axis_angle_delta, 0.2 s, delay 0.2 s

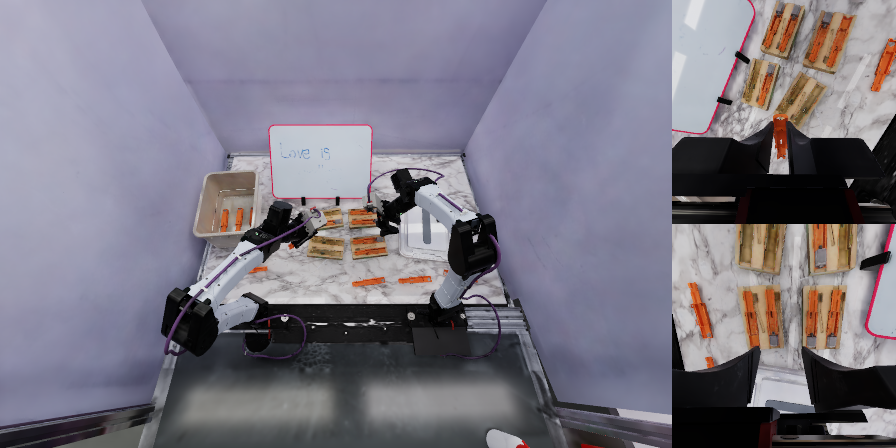R 310 -128 103, -4 59 -81, 100 6 -1, 67. L 260 129 142, 46 -63 -63, -88 -43 -21, 22. Camera -169 40 957, 49 0 -87, -1 -100 0

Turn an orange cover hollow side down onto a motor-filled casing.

right position: -0.4 2.8 3.4; rotation: 0.42 0.77 -0.48 42.6; gripper: 6.8
left position: -1.2 -6.5 4.3; rotation: -0.12 -0.76 -0.64 48.0; gripper: 0.0
